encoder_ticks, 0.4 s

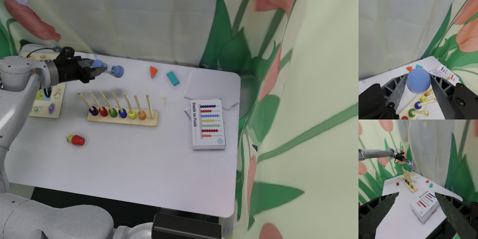R joints 13 10 -37 -114 74 -4 46, 345 -189 290, 41 88 -26, 87 -46 -18, 78. L joints 55 -11 -50 -79 -72 33 -46, 495 351 272, 57 -61 -55, -53 -79 31, 45. Camera 92 16 1092, 31 6 -95, 17 -98 0
2193,2160,1623,748,2887,2004,2567,78,2671,1919,1475,1144,1234,2419,1525,45

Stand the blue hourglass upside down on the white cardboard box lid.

2186,2106,1599,764,2905,1962,2573,78,2702,1954,1469,1103,1177,2376,1524,0
